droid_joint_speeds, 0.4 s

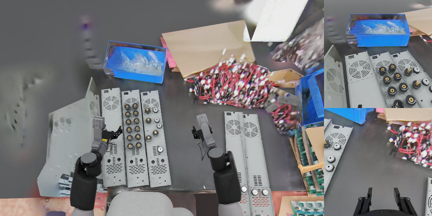R joints -5 19 -2 -125 9 67 8, 460 -207 149, 74 14 -66, 26 -96 8, 42. L joints 9 18 3 -126 -25 61 8, 460 216 157, 79 -13 -60, -15 -99 1, 70. Camera 71 -45 1245, 41 2 -91, -1 -100 -2

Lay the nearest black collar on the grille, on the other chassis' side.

[0.72, 1.00, -0.98, 0.14, 2.08, 0.01, -1.41, 0.43, 0.00, 0.00, 0.00, 0.00, 0.00, 0.00, 0.00, 0.00]
